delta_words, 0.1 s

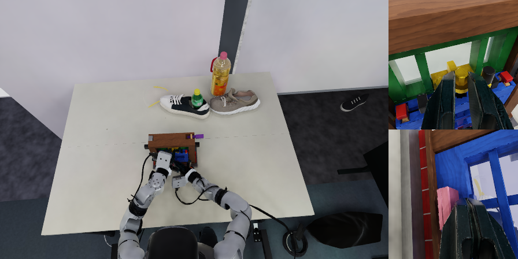R -81 973 349, -73 20 66, 9 -92 38, 0. L -87 870 363, 29 26 92, 95 3 -30, 10. Camera 1035, 0 88 47, 100 -1 0

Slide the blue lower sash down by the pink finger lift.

R right 1 down 4 near 2 tipnear 1 tipright 1 L left 1 down 2 near 1 tipnear 1 close 10
